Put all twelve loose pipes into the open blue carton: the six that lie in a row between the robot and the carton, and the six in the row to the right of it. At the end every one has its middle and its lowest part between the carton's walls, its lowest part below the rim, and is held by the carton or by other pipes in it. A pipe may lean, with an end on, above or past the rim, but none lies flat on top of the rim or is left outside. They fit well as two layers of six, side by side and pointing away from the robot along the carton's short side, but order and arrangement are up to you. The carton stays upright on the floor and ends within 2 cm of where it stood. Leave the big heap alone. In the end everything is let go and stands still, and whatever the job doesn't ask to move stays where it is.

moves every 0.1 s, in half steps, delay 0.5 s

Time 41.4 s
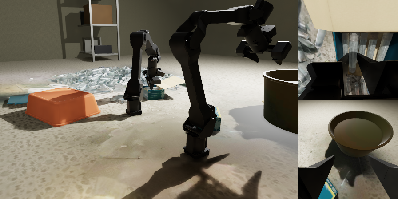C517 R617528466567563539551500414087 L503589607493598517532519407017

hold
hold
hold
L497470494
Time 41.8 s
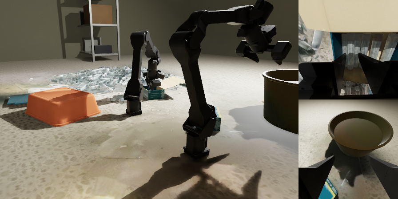C517 R617528466567563539551500414087 L503591607493598518532519407027

L494438486
L471442442496490498500
L449462399493480496500
L437484379489466492500
L437494375486458488500
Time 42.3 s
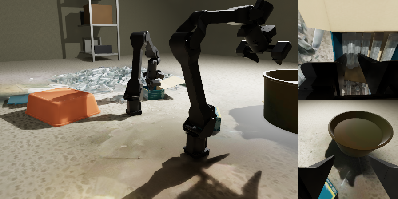C517 R617528466567563539551500414087 L503589607493598518532519407027

L439506376484456487500
L438512377485458490500
L452522405489472494500
L465530432495484497500
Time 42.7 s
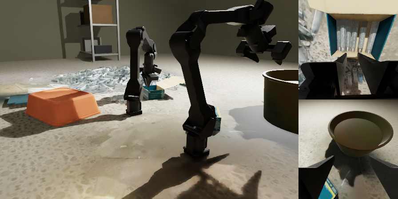C517 R617528466567563539551500414087 L494579591493599513544515411027

L484520469
L496506491
hold
hold
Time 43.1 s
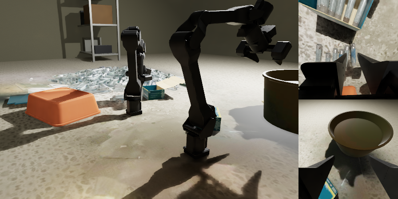C517 R617528466567563539551500414087 L482581567498600502568503427027

hold
hold
L500522504
L500544504498498499500
